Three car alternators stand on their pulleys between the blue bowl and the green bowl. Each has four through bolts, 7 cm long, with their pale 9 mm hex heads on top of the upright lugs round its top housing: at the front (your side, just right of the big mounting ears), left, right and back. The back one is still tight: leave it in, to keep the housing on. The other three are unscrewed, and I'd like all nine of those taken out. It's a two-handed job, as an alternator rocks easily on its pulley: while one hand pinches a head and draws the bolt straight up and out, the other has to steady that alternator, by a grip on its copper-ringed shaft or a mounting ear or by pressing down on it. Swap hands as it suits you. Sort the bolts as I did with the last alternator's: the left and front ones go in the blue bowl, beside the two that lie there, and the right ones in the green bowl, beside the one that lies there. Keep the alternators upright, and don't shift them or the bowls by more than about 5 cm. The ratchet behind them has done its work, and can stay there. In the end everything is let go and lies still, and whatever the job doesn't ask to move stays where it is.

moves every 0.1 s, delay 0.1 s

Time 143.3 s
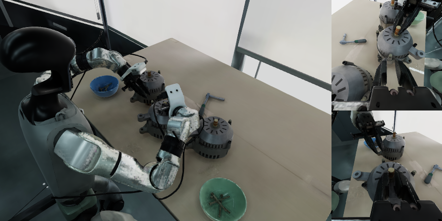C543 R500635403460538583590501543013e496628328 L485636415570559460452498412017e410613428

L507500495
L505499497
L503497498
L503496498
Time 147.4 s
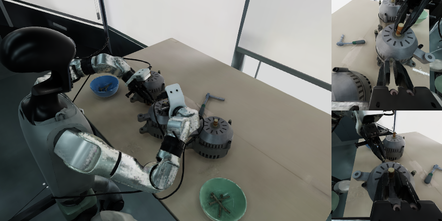C543 R500635403460538583590501543013e496628328 L489640413571558460451499413008e413615427

L500462499
L500458499
L500459499
L498460505
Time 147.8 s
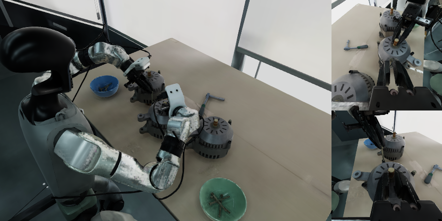C543 R500635403460538583590501543013e496628328 L489627412571558460451501413008e415609428

L496461510500499500493
L491470521501498500493
L486482529503498500493
L481494535504498499493
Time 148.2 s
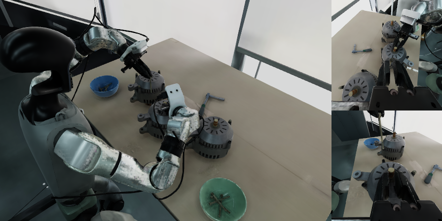C543 R500635403460538583590501543013e496628328 L487615417572558461452501412008e415602428

L480498534506498498493
L479503533506498498493
L478508531506498498493
L477511530506499497493
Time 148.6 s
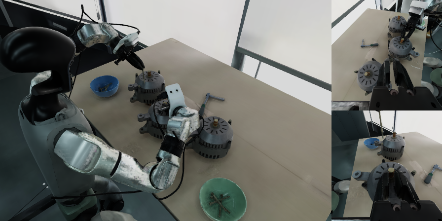C543 R500635403460538583590501543013e496628328 L479614429574559467455507411008e408601427

L476511528507499497493
L476510526508499496493
L475510525509498495493
L474511524509498495493
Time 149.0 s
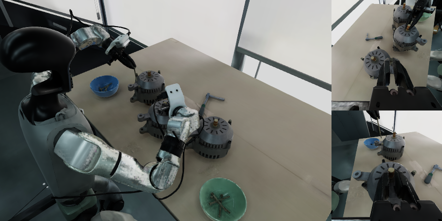C543 R500635403460538583590501543013e496628328 L470620439575560473457513410008e400602426

L475510522509498494493
L475510520509499494493
L474511519509498494493
L474512518510498493493
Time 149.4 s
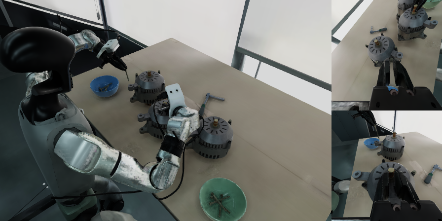C543 R500635403460538583590501543013e496628328 L460627447577560481461522411008e392603423

L474512518510497493493e484499491
L474512517511497492493
L474510517512497492493
L475507517513497491493
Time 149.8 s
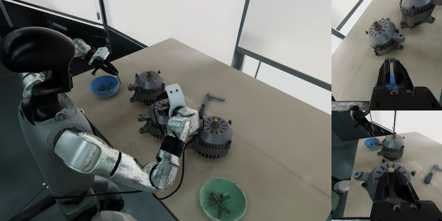C543 R500635403460538583590501543013e496628328 L449636452580559490465532412008e386602420

L473512515512497492493
L470517514512496494493
L470519512512495494493
L480512508508497496493
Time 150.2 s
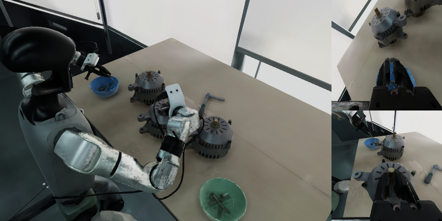C543 R500635403460538583590501543013e496628328 L440642456585553500472546416008e384604419

L482512507507497497493
L483513507507497498493
L480518506507496499493
L485512504505497500493
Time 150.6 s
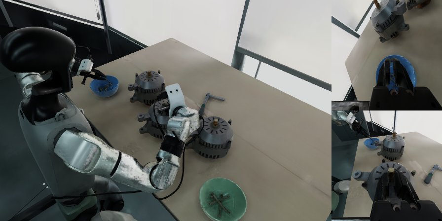C543 R500635403460538583590501543013e496628328 L434647458587548507477554419008e383608418

L487511503505498500493
L490511502504498500493
L489513502504498500493
L490511501503498501493
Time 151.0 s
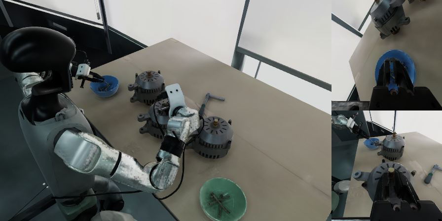C543 R500635403460538583590501543013e496628328 L432650459588545512480559422008e382611418

L490511501503498501493
L491510501502498501493
L491510501502498501493
L492509501
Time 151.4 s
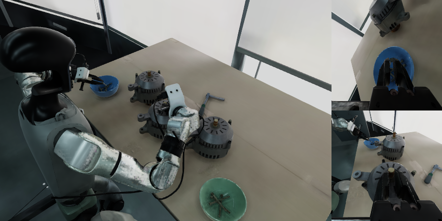C543 R500635403460538583590501543013e496628328 L430653460589543515482562423008e382614418

L493506501502499502515
L494505500501499502515
L495502501500500502512
L495502500
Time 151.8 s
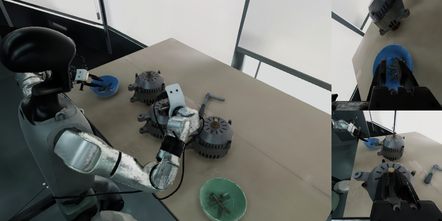C543 R500635403460538583590501543013e496628328 L429655460589543516483563424021e382615417

L496502501
L496500501
L497501501
L497501500
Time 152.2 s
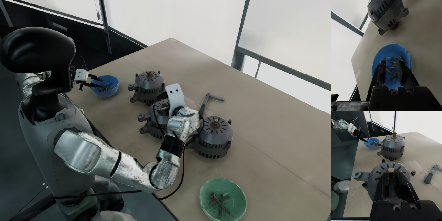C543 R500635403460538583590501543013e496628328 L429655460588544515482562424021e382616417

L498501500
hold
hold
R501500500500500500520 L505493502498499500500
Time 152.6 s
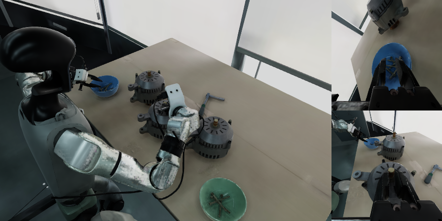C543 R500635403460538583590501543013e496628328 L428655460588545516482562424021e382615417

R501500500500500500520 L510487503495498500500
R500493502500500499516 L521482503490496501500
R498484504 L530482502487495501500
R496477513500501498500 L536481500485495501495
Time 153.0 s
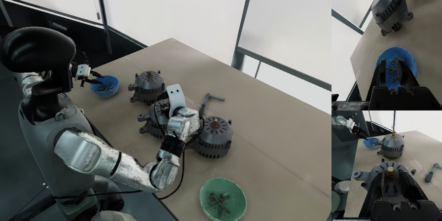C543 R500635404460539583591502542031e497627329 L432650461587547515483557420021e382610418

R493475521500502499500 L538482497485495501495
R491479529499503500500 L537482493485495501500
R490486531498503500500 L537482491486495501500
R491491533497505500468 L537483487486496501500
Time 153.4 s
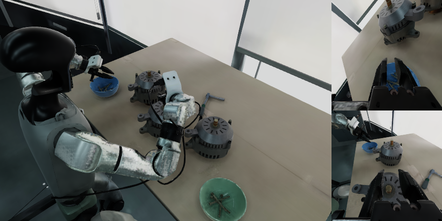C543 R497628412463539584592501540031e498624336 L445644460585551512487543410017e384603419

R493494533497505499468 L537482484486496501500
R493497534497506498482 L535483480486496502500
R495500535497507497500 L534484477486496502500
R494502535497507497500 L532486473486495502500
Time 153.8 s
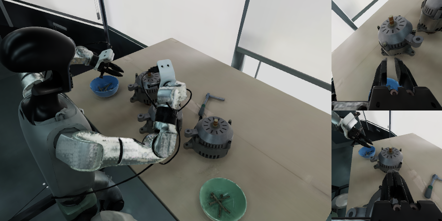C543 R493626424467542585593503535000e496620347 L457638454584554508492527404017e386602420

R495503534497508497500 L530487472487495501500
R499502522498505498500 L519492479492497501500
R500504519498505498500 L516494480493498501500
R500504519498505497500 L515493482494498500500
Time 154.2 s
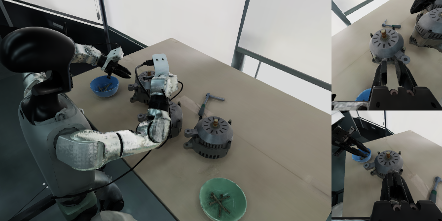C543 R491628434473546585596504528000e492618356 L465635446582557505497512401017e389603422

R496503521499504497500 L518491479494499499500
R499501515500503497500 L513493485496499499500
R500502511500503497500 L511496489497500499500
R499501510500502497500 L510497492498500499500
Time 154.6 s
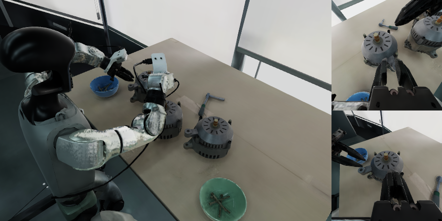C543 R490631439478548585597504523000e489616360 L469635441581559502500504400017e391604423

R498501510500502497500 L510497492
R499501509501501497500 L508497493499500498500
R499500508501501497500 L508498493
R499499508501501497500 L508498493499500498500
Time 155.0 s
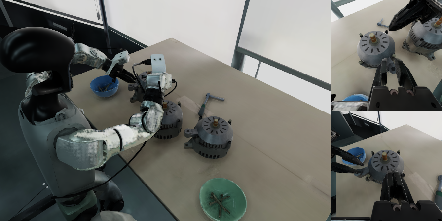C543 R490633442481550584598504520000e487616362 L471636439581559501501501400017e392606424

R498499508501501497500 L508499493499500499500
R498498507501500497500 L506498494
R499496505501500497500 L506496496
R499494504502499497500 L505494498
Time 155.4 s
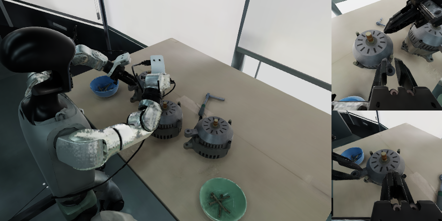C543 R490635443483551584598504518000e485616363 L472637437580560501502498400017e393607424

R499493503502499497500 L505494498
R499493503502499497500 L504494499
R498493503502499497500 L504494499
R498493502502499497500 L503494499
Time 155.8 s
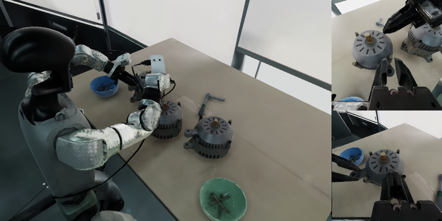C543 R490635443483551584598503517000e485616363 L472637437580559500502498400017e394607424

R498494502 L502495500
R499496501 L502497500
hold
hold
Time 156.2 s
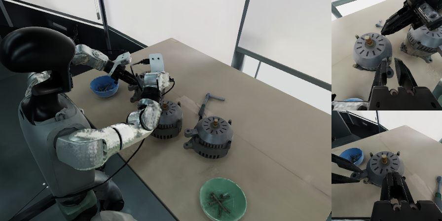C543 R489634444484550585598501518000e485615364 L473636436581558500501499400017e394607424

hold
hold
R500504502 L502503500
R500508504 L504506500
R500511504 L505508501
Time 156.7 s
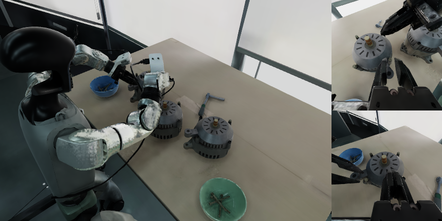C543 R489634444484550585598500518000e485616364 L474636436581558500501499400017e394607425

R499510503 L503508501
R499509502 L502508501
R499510501 L501508501
R500512501 L500509500
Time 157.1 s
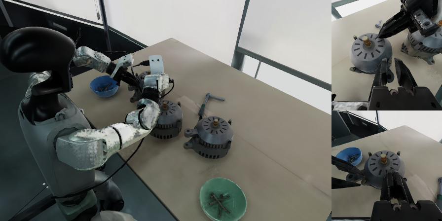C543 R489636446484549585598500518000e484616364 L475638436582558500501500400017e395609425

R500511500 L499509500
R500511499 L499508500
R500511497497500501500 L499506500
R499511497497500502500 L499505500
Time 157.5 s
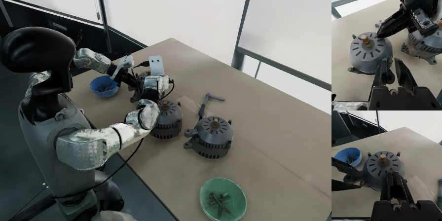C543 R489637447484548586598499519000e484616365 L475639436582558501501500400017e395610425

R500511497496501502500 L498505500
R500511497496501502500 L498505500
R500511496496501502500 L499504499
R500510496497501501500 L499503500
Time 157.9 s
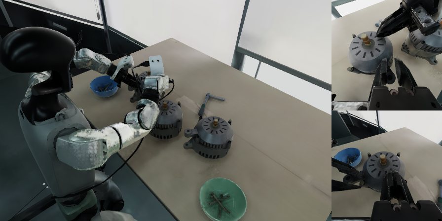C543 R489637447484547587598499519000e484616365 L475640437582558501501500400017e395610425

R500509497497501501500
R500509497497501501500
R500509497497500501500
R500509497497500502500
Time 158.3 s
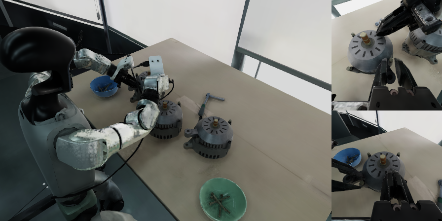C543 R489637447484547587598498519000e484616365 L475640437581558501501500400017e395610425

R500509497497500501500 L500500500499500500483
R500509497497501501500 L500500500499500500483
R500509497497501501500 L500500500500500500493
R500509497497501501500 L500500499500500500493
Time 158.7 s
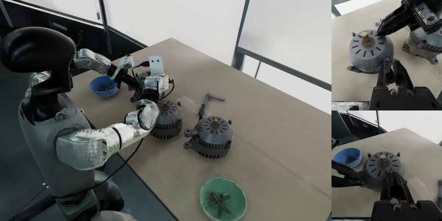C543 R489637447484547587598498519000e484616365 L475640437581558501502500400008e395610425

R500509497497500502500 L500500499500500500493
R500509497497500501500
R500509497497501501500
R500509496497501501500
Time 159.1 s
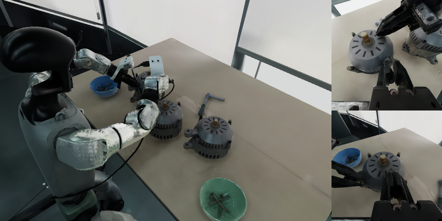C543 R489637447484547587598498519000e484616365 L475640437581558501501500400008e395610425

R500509496497501501500
R500509497497500502500
R500509497496500502500 L500491500
R500509497496500502500 L500483500
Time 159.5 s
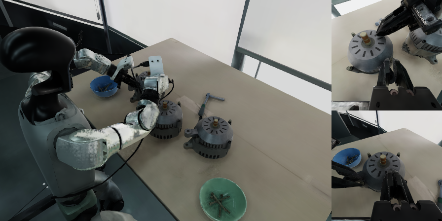C543 R489637447484547587598498519000e484617364 L475640437581558501501499400008e396609425

R500509497497501501500 L500469501
R500509497497501501500 L501460501
R500509497497501501500 L500458501
R500509496497501501500 L499460501
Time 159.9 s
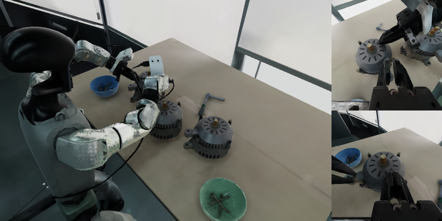C543 R489637447484547587598498519000e483616365 L475630437581558501501500400008e397606425

R500509496497501501500 L495470508502501500493
R500509497497500502500 L492479515505501500493
R500509497497500502500 L486493527509502499493
R501509497497500502500 L481500534511502499493
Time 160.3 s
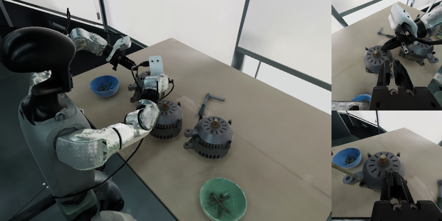C543 R489637447484547587598498519000e484616365 L473621439581558500499503400008e397602425

R501509497497501501500 L477506535513503498493
R500509496497501501500 L476509533513504498493
R500509496497501501500 L475511528514505497493
R500509496497501501500 L474510526514505496493
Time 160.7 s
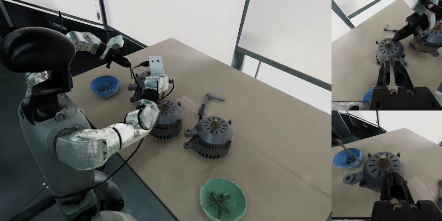C543 R489637447484547587598498519000e483616365 L465625450582558505496514401008e391601423

R501509497496500502500 L472511522514505496493
R501509497496500502500 L472511519514506496493
R501509497497501502500 L471513516514506496493
R500509497497501501500 L470513514514505496493
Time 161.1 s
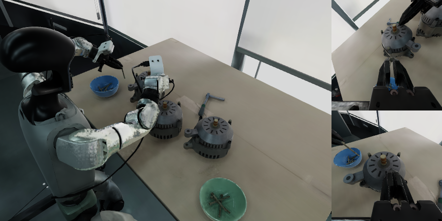C543 R489637447483547586598499520000e483616365 L454632457583556508491528404008e386599420

R500509497497501501500 L469514511514504496493
R500509496497501501500 L468515509514504496493
R500509497497501501500 L468517506514504496493
R500508497497500501500 L468519505514504497493
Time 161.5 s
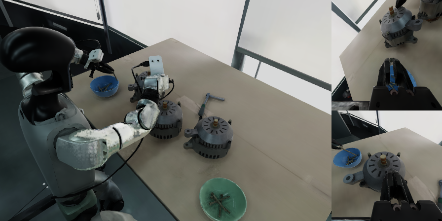C543 R489637447484547587598499519000e483616365 L443640460585552511486541410008e384600419

R501509497497501501500 L479512503510502498493
R501509497497501501500 L481512502509502499493
R500509497497501501500 L481513500508502500493
R500509497497500501500 L478517500508502500493
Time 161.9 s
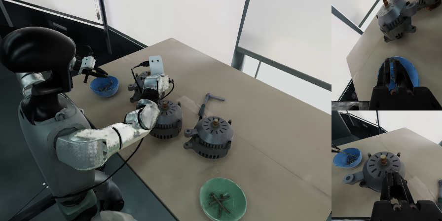C543 R489637447484547587598499519000e483616365 L436645460587547513485551415008e384603419

R500509496497500501500 L484511501506501501493
R500509497497501501500 L488510501506501501493
R501508497497501501500 L490510501505501501493
R501508497497501502500 L490513500504501501493
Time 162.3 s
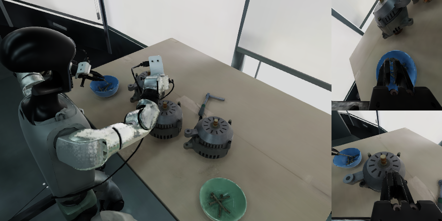C543 R489637447484547587598498519000e483616365 L432649460588545514484557420008e383608419

R500508497497500502500 L491511501504500502493
R501508497497501501500 L491510501504500502493
R500508497497501501500 L492510500503500502493e497510497
R500508497497501501500 L492510500503500501493
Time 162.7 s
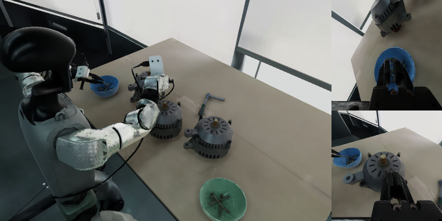C543 R489637447484547587598499519000e483616365 L430653460588544515483560422008e383612418

R500508497497501501500 L493505502504500501493
R500508497497501501500 L496501503503500501515
R500508497497500502500 L496500502502500501515
R500508497497500502500 L497500502501500501512
